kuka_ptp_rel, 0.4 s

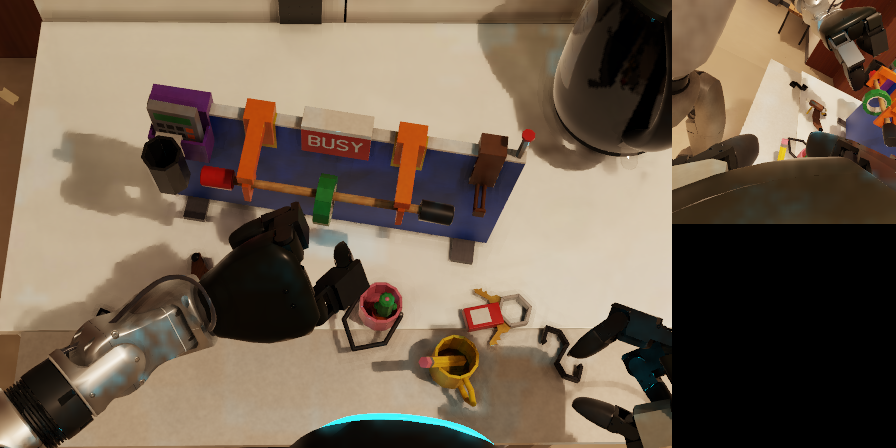R joints -31 -98 89 -5 28 -58 -37, 199 -170 187, -6 94 -32, 87 21 44, 33, tips -30 63 127, -28 104 123, -56 44 54. L joints -21 58 -40 -19 82 -4 35, 294 56 177, 78 -30 -54, -13 -94 32, 30, tips 7 67 131, 4 105 135, 43 41 59. Camera 16 30 871, 40 2 -92, 10 -100 2

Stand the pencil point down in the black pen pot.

R: GRIP(29.7)
L: PTP_REL {A1 -0.48, A2 -19.70, A3 -10.12, A4 11.03, A5 0.47, A6 -0.30, A7 -2.14}
L: GRIP(26.7)
